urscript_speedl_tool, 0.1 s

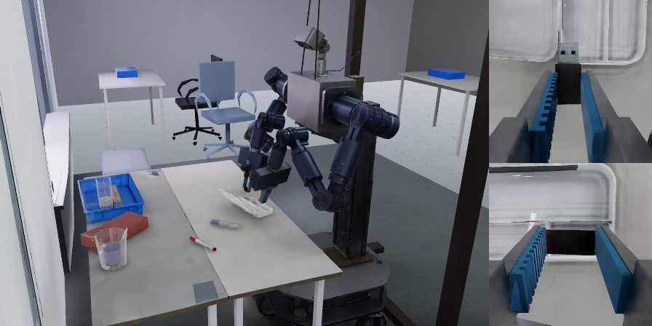R 12 778 1833, -21 97 -16, -57 1 82, 30. L 77 760 1654, -21 94 27, 80 0 60, 14. Camera 855, 0 34 94, 100 0 0

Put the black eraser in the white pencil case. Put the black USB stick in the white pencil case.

speedl(in_tool([0.000, 0.000, 0.000, 0.00, 0.01, -0.03]), a=5) # right
rq_move(201) # right
speedl(in_tool([-0.009, 0.030, 0.027, -0.01, 0.00, -0.04]), a=5) # left
rq_move(255) # left
